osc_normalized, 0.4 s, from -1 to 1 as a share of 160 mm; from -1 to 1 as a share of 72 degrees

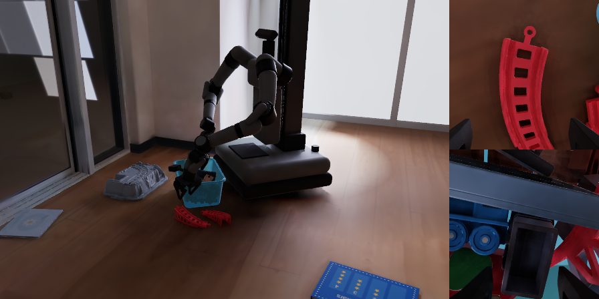R 385 -62 94, 18 16 -97, 98 -2 18, 41. L 527 252 130, 14 -22 -96, -86 -50 -1, 61. Base. Camera 887 1774 908, -32 -88 -34, -94 34 0

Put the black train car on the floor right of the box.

[0.002, 0.008, -0.015, 0.000, 0.000, 0.000, 1.00, 0.000, 0.000, 0.000, 0.000, 0.000, 0.000, -0.37, 0.000, 0.000, 0.000]
